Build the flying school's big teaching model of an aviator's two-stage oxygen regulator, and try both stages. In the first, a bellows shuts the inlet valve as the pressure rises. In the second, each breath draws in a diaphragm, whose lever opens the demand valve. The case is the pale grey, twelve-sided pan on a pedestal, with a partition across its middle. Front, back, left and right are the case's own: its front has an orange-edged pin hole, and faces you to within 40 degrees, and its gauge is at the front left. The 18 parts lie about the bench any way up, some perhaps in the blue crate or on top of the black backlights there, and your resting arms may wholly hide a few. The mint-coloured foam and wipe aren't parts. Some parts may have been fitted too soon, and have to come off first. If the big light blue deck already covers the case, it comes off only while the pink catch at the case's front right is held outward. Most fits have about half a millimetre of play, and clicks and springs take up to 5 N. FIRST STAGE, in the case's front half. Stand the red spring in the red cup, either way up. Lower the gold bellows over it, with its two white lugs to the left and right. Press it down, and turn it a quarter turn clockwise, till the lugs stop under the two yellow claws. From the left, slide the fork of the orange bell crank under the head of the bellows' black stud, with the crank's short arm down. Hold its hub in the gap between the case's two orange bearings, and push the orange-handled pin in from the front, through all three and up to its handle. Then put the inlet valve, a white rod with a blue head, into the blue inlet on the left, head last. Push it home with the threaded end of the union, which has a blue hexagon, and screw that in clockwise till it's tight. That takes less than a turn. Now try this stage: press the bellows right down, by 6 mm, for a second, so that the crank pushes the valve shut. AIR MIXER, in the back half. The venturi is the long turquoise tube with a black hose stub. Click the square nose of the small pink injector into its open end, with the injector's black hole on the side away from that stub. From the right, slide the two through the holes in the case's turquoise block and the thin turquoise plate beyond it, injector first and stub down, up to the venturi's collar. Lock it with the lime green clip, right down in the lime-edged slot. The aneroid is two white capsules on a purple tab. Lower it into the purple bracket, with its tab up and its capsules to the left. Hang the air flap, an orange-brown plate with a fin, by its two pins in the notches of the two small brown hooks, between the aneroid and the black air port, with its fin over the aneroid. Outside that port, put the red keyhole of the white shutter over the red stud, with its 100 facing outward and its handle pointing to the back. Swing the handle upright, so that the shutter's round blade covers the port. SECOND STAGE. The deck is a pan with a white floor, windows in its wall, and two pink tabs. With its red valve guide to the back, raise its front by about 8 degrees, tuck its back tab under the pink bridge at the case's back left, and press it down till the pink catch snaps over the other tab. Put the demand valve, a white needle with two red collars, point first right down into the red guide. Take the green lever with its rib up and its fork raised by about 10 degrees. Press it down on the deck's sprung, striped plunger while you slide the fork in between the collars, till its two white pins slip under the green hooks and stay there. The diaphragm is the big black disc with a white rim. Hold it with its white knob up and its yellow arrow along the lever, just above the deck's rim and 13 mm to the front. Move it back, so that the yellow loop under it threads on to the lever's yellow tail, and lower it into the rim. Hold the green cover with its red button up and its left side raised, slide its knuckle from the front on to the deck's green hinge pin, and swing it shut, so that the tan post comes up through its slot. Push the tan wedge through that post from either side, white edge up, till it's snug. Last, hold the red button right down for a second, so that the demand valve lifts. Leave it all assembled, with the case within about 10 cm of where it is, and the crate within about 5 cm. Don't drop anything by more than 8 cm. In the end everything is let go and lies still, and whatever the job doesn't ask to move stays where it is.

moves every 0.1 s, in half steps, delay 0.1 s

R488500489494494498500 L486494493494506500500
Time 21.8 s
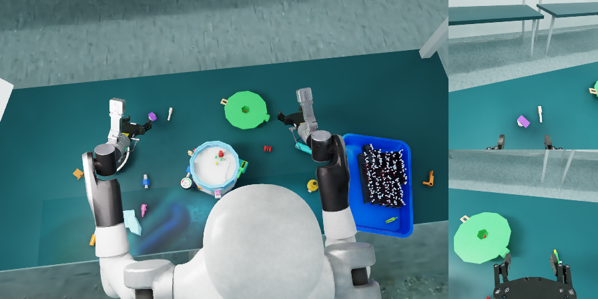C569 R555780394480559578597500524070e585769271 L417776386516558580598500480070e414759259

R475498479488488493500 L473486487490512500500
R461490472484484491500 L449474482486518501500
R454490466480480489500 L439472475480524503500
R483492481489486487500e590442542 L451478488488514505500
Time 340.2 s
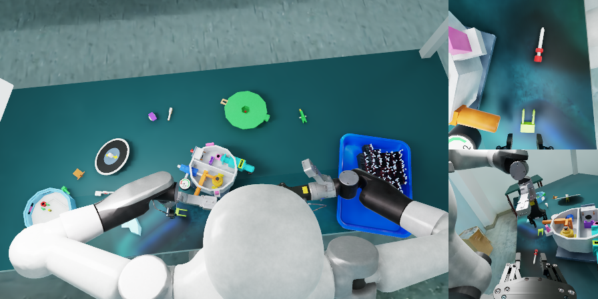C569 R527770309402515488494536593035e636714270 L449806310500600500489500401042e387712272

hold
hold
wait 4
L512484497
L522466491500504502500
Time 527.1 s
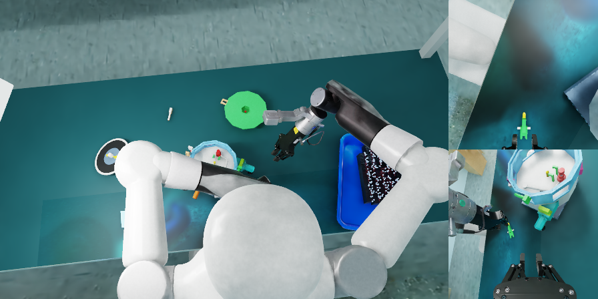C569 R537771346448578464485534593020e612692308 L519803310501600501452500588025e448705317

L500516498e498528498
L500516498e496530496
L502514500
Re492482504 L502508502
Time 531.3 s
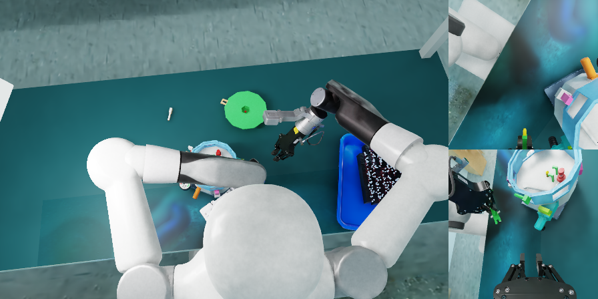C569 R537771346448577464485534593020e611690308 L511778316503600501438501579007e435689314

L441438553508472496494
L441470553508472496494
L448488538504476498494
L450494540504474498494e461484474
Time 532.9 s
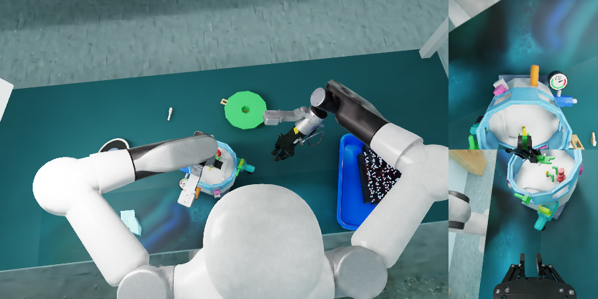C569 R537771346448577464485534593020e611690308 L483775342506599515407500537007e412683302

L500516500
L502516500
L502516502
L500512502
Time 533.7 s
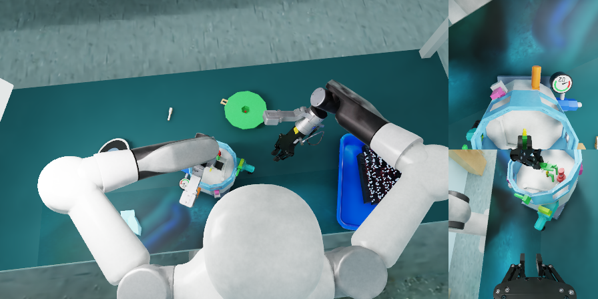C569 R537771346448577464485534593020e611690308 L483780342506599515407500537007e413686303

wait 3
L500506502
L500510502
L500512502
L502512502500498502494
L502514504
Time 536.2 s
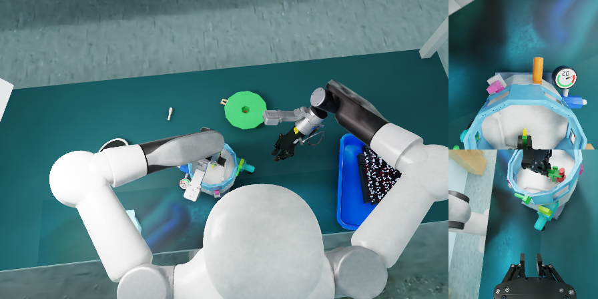C569 R537771346448577464485534593020e611690308 L485784347504599512407499537007e418688307

L502494502492500504494
L502494502492500504494
L500498500
hold
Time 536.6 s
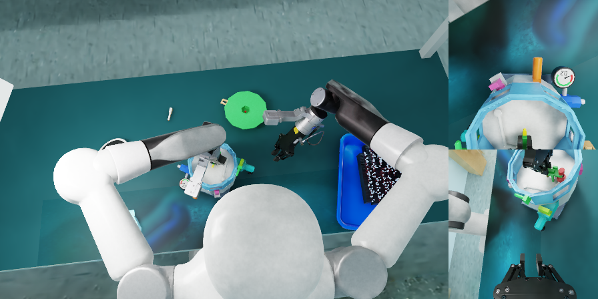C569 R537771346448577464485534593020e611690308 L485783347502600507407500537007e420687308

hold
hold
L500498500500500502514
L500498500500500502510
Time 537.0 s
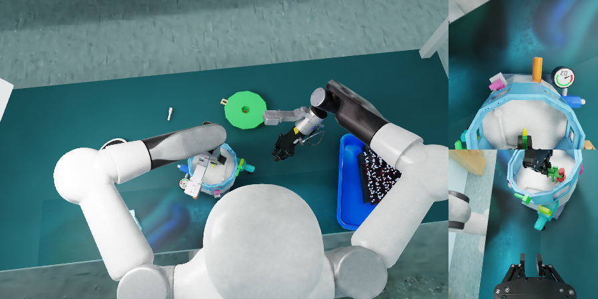C569 R537771346448577464485534593020e611690308 L485783347502600507407499537008e420687308

L500500500500500500506
hold
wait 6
L500480498
L498460498
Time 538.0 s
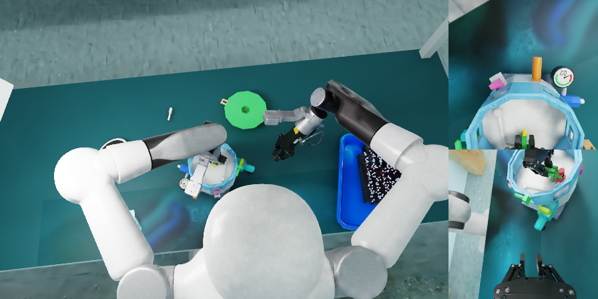C569 R537771346448577464485534593020e611690308 L485782347502600506407499536016e420686308

L496436502
L496424502
L466426508510486494517
L433436513518474491517
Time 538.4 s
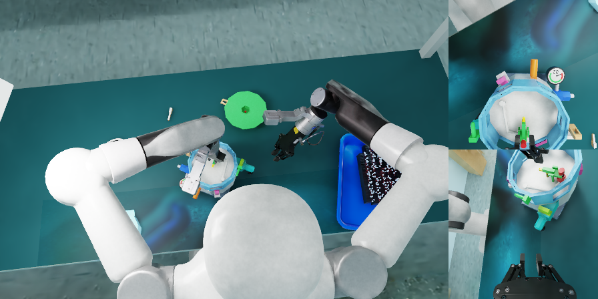C569 R537771346448577464485534593020e611690308 L483770346502600507406500535019e418680304

L423454512516474493511
L428470509512480495500
L432476507510482494500
L430482509510482494500
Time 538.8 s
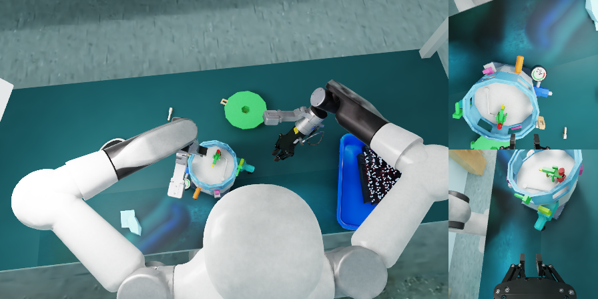C569 R537771346448577464485534593020e611690308 L469762348506598518402502519032e404678293

L428486509508484494500
L428490507508486494500e457508444
L456492504506490498500e476500465
L456494504504492498500
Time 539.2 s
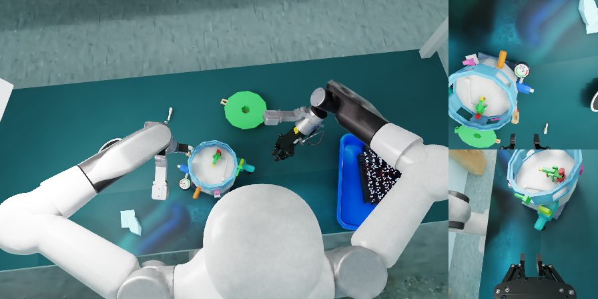C569 R537771346448577464485534593020e611690308 L455760350507597524400505508032e394680282

L440494507506490496500
L426494507506486496500
L456496502504492498500
L456498504504494496500
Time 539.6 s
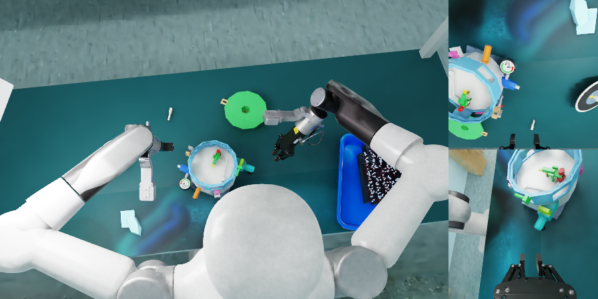C569 R537771346448577464485534593020e611690308 L444759351507596528400506502032e389683273

L440498507506492496500
L426498509506486496500
L456498504504492498500
L454500504504492498500
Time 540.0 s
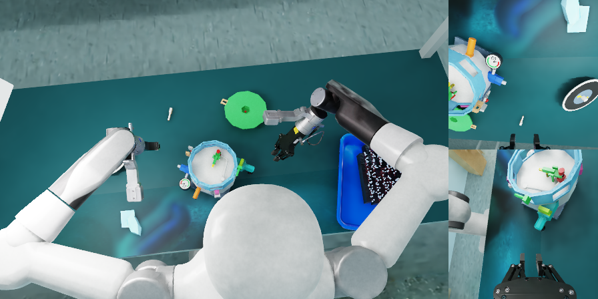C569 R537771346448577464485534593020e611690308 L433759352507594532400509496032e385687266

L440502507506490496500
L426502509506488494500
L454502504502492496500
L454508504504490498500
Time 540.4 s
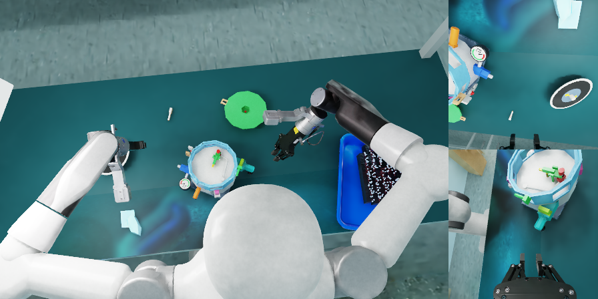C569 R537771346448577464485534593020e611690308 L421759353507593536401511490032e383690259

L440512505506490498500
L428516505506486496500
L456510502504492496500
L458518502504490496500
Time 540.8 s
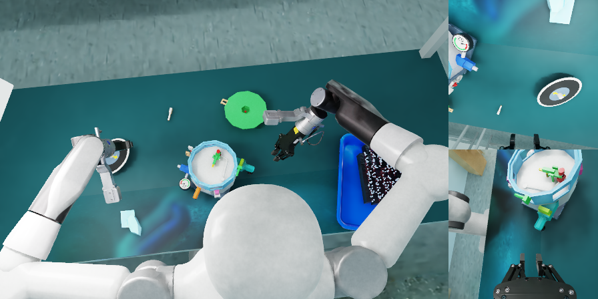C569 R537771346448577464485534593020e611690308 L410762354506591540402514484032e382694254

L444526505506488496500
L432534503506486496500
L458522500504490496500
L466532500504490496500
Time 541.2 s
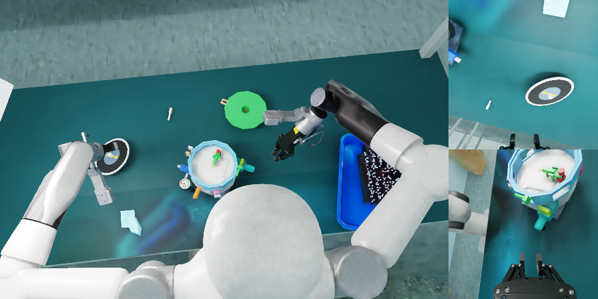C569 R537771346448577464485534593020e611690308 L400766355506589545404517478032e381696250

L458546504506486496500
L448558498504484496500
L470536499502492498500
L474538499504490498500
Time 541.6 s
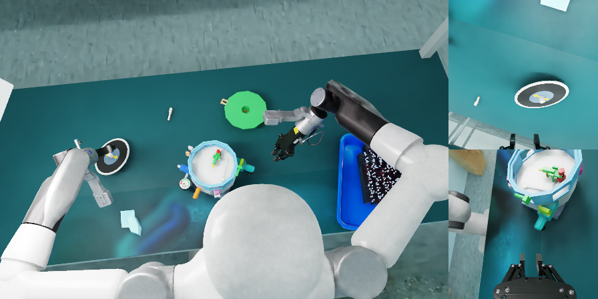C569 R537771346448577464485534593020e611690308 L392775356504587549407521470032e381698249

L468550505508488496500
L462566496504486496500
L476542497502492498500
L486536499500496498500
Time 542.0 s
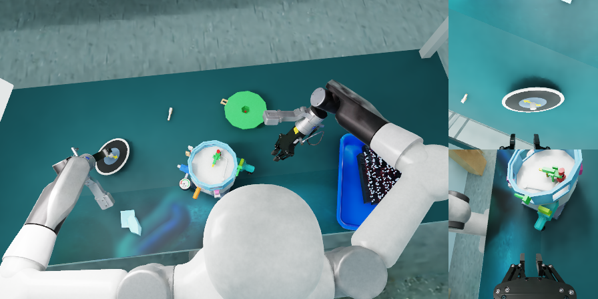C569 R537771346448577464485534593020e611690308 L386784357502585553410525464032e381698249

L486538507502494498500
L488540503
L492534504500498500500e501512512
L494518502e500512504
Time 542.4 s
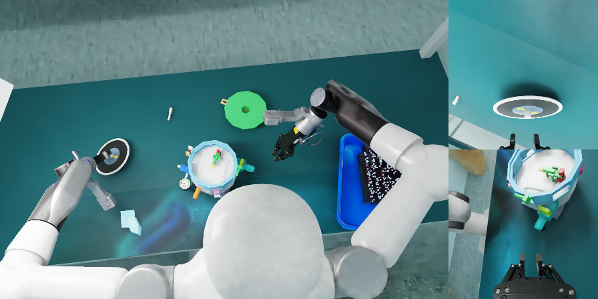C569 R537771346448577464485534593020e611690308 L383791358501584554412526462032e381699252

L498518500
L498516506
L500516506
L500516504
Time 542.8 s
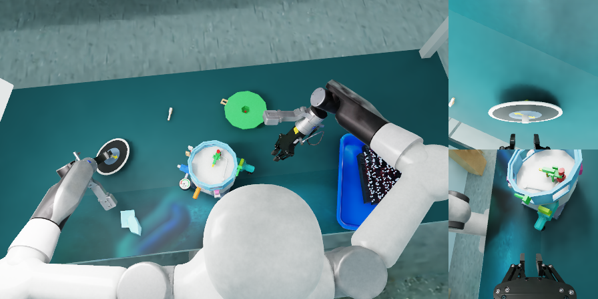C569 R537771346448577464485534593020e611690308 L383795358501584555412526461032e381700254

L500514504
L500514504
L500512504
L500508502
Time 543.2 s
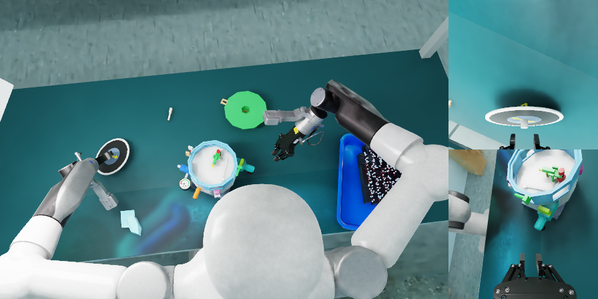C569 R537771346448577464485534593020e611690308 L383798359501584554412526461032e382700256

hold
hold
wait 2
L502506506498494500500
L502514510496488500500
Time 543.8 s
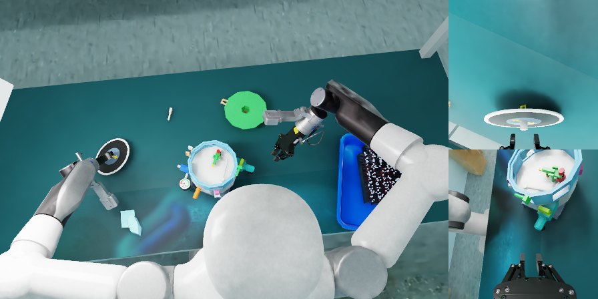C569 R537771346448577464485534593020e611690308 L383799359501584554412526460032e382701258

L502518510496490502500
L502518510498494502500
L500516508
L500512504498498500500
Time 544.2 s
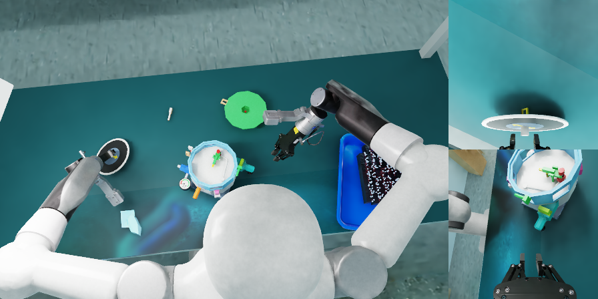C569 R537771346448577464485534593020e611690308 L383802362497585553415525454032e383701262

L500510504
L498510506
L498512506
L500512506
